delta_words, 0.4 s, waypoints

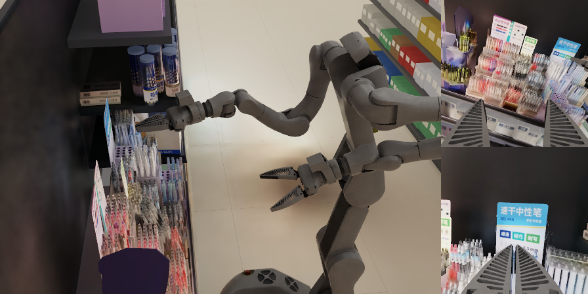R -285 991 1571, -91 6 -40, -40 -5 91, 5. L 154 1083 1324, -94 32 -12, -21 -28 94, 119. Camera 1385, 0 56 83, 100 0 0

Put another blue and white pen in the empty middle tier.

R right 4 up 45 away 1 tipaway 0 close 4
